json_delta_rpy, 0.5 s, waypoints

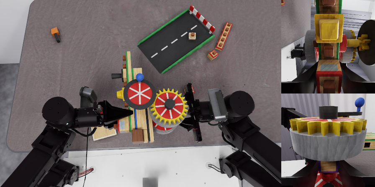R 172 -49 251, -2 100 3, 99 2 -10, 31. L 172 60 255, 3 -100 -3, 10 -2 100, 31. Camera 76 32 765, 30 -1 -95, -5 -100 0

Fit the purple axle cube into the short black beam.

{"right": {"position": {"x": 3.4, "y": 7.9, "z": -2.4}, "rotation": {"roll": 0.6, "pitch": 0.2, "yaw": -0.3}, "grip": 0.00}, "left": {"position": {"x": -0.1, "y": -0.2, "z": -0.8}, "rotation": {"roll": 0.1, "pitch": 0.0, "yaw": 0.1}, "grip": 0.00}}
